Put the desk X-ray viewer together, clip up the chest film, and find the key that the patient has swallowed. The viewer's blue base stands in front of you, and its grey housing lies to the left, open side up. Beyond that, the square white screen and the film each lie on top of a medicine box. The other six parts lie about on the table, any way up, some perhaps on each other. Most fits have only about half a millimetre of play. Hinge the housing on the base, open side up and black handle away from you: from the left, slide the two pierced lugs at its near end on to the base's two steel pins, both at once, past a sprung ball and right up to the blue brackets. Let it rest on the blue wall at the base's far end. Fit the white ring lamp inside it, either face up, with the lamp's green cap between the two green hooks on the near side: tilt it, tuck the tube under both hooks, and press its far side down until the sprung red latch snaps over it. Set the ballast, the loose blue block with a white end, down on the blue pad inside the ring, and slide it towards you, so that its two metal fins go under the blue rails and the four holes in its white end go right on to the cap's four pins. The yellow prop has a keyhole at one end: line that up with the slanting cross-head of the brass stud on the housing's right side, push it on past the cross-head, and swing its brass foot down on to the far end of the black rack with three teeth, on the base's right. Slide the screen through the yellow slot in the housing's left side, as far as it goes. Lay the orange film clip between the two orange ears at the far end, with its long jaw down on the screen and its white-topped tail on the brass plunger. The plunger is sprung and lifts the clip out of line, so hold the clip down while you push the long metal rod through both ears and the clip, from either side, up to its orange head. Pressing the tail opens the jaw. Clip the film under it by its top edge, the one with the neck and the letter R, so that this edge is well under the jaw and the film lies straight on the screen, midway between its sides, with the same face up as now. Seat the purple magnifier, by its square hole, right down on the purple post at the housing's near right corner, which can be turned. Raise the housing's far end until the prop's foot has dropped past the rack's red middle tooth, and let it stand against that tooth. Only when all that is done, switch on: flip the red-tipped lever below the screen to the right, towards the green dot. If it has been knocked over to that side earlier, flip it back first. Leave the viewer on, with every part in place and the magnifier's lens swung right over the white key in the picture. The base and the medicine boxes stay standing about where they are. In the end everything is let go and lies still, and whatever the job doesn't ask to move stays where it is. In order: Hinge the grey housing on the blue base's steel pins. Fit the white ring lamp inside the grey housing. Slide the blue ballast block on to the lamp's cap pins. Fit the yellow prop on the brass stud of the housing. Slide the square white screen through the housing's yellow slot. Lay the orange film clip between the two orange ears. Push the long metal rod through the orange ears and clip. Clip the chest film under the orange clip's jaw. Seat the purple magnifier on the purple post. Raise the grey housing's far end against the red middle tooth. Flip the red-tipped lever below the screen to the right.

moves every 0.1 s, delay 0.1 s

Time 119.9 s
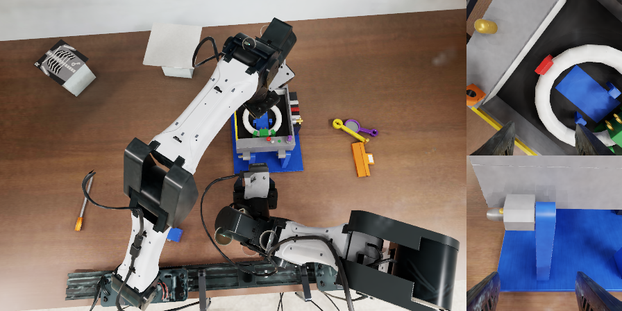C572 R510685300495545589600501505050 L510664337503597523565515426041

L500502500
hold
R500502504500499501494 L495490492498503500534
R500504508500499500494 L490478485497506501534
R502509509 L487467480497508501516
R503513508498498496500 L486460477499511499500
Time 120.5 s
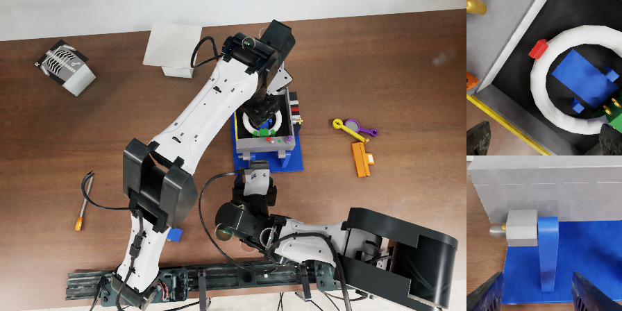C572 R509684302494543590600505504045 L507664333500598518563514423074

R502513508498498496500 L485458475500513497500
R501512508498497496500 L483463471499515497500
R501512508497497497500 L479475467496516498500
R500511508497497497500 L476484466494516499500
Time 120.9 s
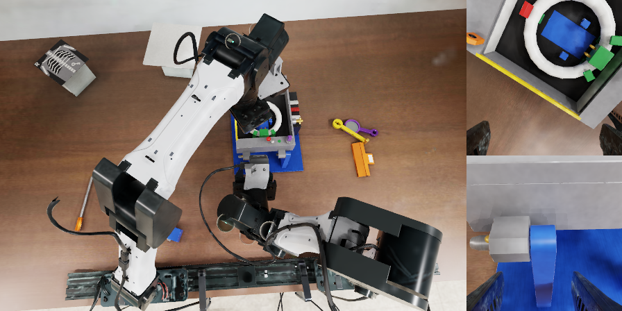C572 R510687306496543590600504503045 L502652324502598518553514416075

R499511508497497497500 L475488465493517499500
R498509504498497498500 L484491476495513498500
R497506501498497498500 L484492475496513497500
R497504498498497499500 L481495470495514497500
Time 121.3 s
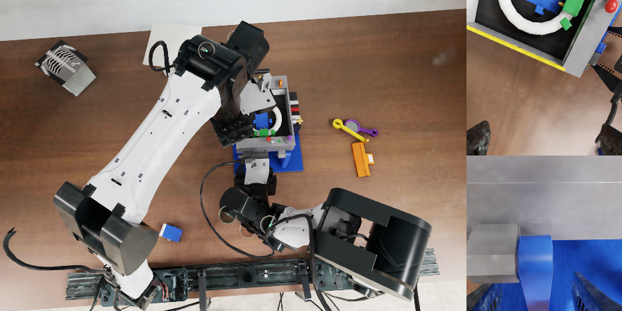C572 R510689309496544590600502503045 L495648314502599513540511409075

R497503498498497499500 L477495465494516497500
R498503498 L485493477497512496500
R498503499 L485496475497513496500
R499503499 L483501470495514496500
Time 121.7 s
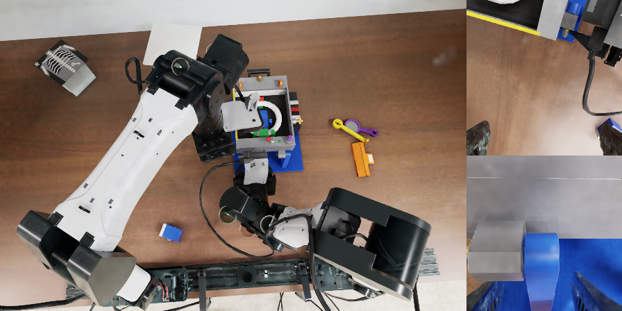C572 R510689309495544589600502505045 L488647306504600509530508405075

R500502499 L478503465495516495500
L487499477497513495500
L487501476497513494500
L485506472496514494500
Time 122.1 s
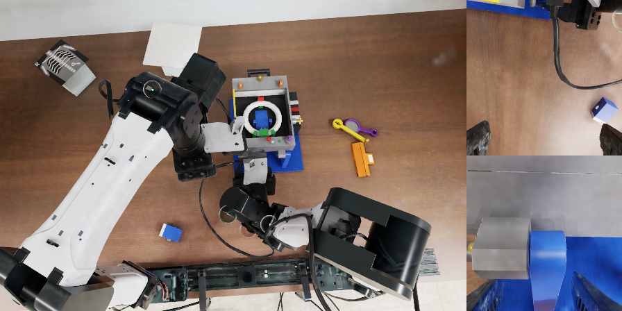C572 R510690309494545589600501506045 L481647296505600505518504402075

L479509466495516494500
L489503478498513494500
L490506478498513494500
L487511474497514493500
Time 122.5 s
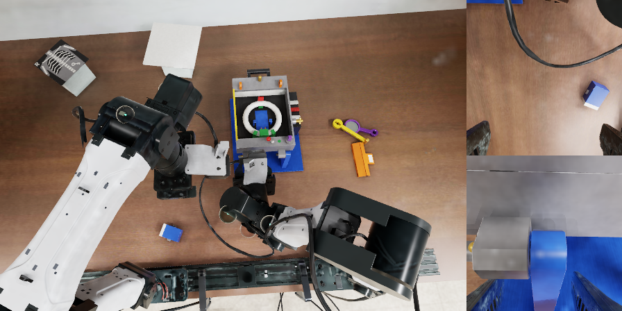C572 R509690309494546589600501506045 L474650287508600501504501400075

L481514467497515493500
L490508478499512493500
L492510479499513493500
L489516477498513492500
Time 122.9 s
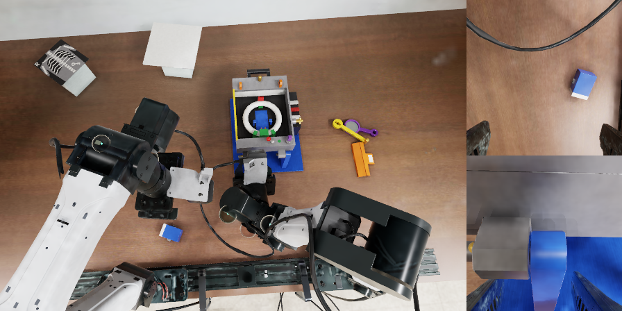C572 R509690309494546589600501506045 L468654278511599499493499400075

L484520470497514492500
L492512480499512493500
L494515483500513493500
L493522481499512492500
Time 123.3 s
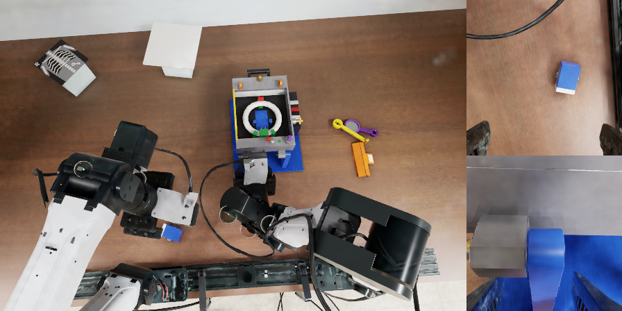C572 R510690309494546589600501506045 L462659270514599496483499402075

L489528476498512492500
L493530480499512492500
L498529486500511493500
L501526489500509493500
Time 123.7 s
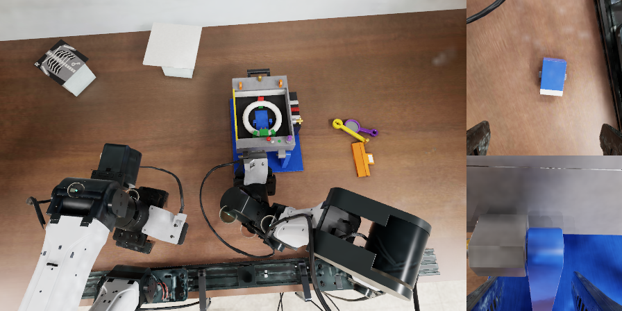C572 R510690309494546589600501506045 L457669264517598494474499403075

L503519491499506494500
L505515493499504494500
L507513496499503495500
L508512497499501495500
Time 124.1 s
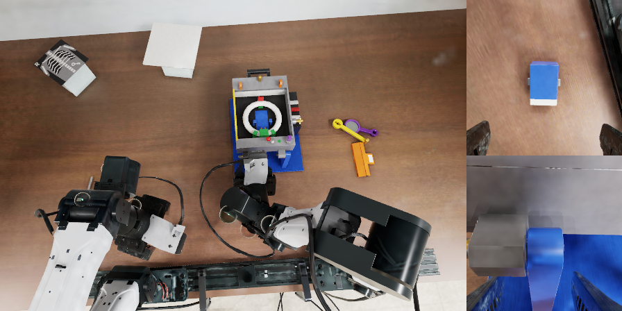C572 R510690309494546589600501506045 L456676261518598494468500405075

L508509497499500495500
L508508497498500495500
L508508497498500495500
L508508497498500495500
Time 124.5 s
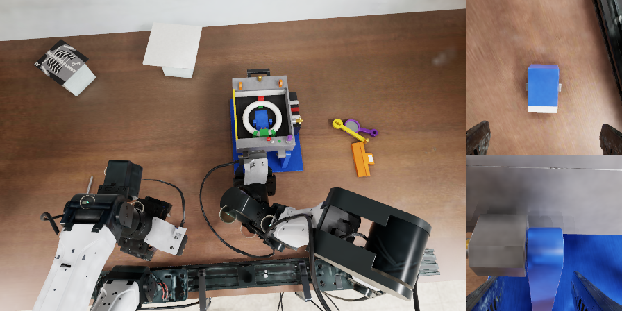C572 R510690309494546589600501506045 L456680261519598495468501405075

L508508497498500496500
L508505497498500496500
L508502497497500496500
L507501497497500496500
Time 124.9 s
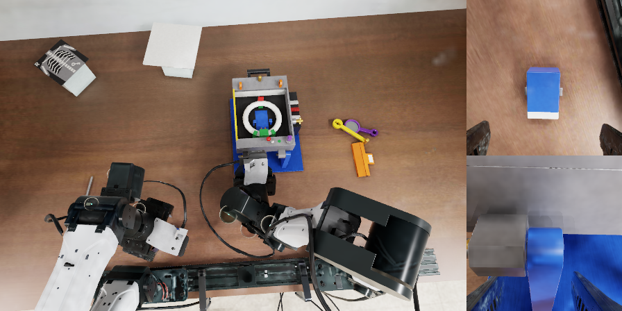C572 R510690309494546589600501506045 L457682261519598495467501406075

L507500498498499496500
L507500498498499496500
L506500498498499496500
L506500498498499496500
L504501498498499497500
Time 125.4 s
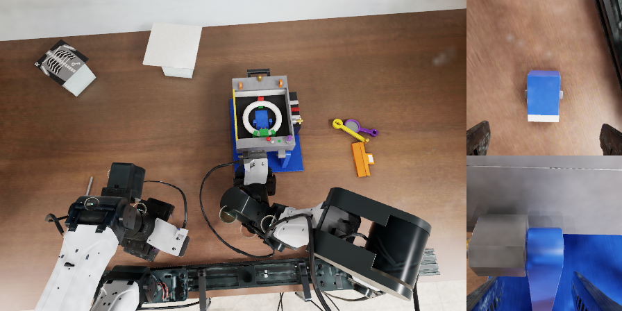C572 R510690309494546589600501506045 L457682261520598495467502406075

L502501499
hold
hold
hold
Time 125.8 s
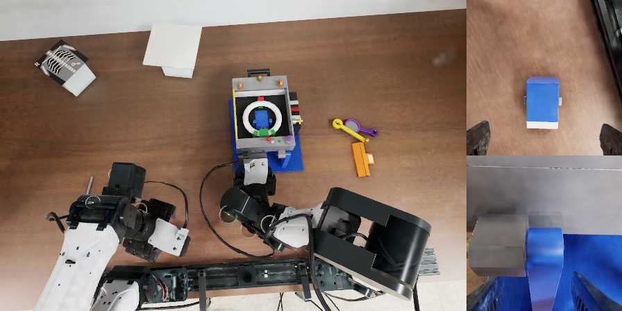C572 R510690309494546589600501506045 L458682260523597493468501405075

hold
R500500500501501500460
R500500499501501500460
R501500499500501499480
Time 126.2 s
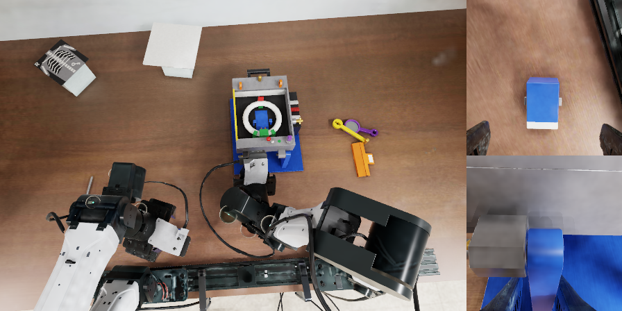C572 R510690309494546589600501506021 L459682260523597493468501405075

R499500500500500500489
R499500500500500500489
R499500500500500500489
R497500498
R496500495
R495500494
R494500491
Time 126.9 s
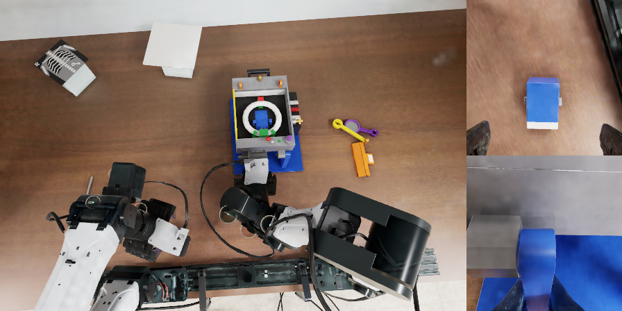C572 R510690309495545589600500505013 L459682260523597493468501405075

R492500489
R491500487
R490500486
R489500486500497501490
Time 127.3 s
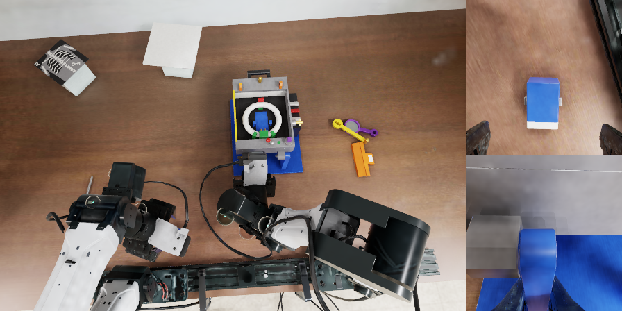C572 R510690308497545589600500503013 L459682260523597493468501405075

R488500486500497501490
R487500485500496501490
R487500487500496501490
R488500489500496501490
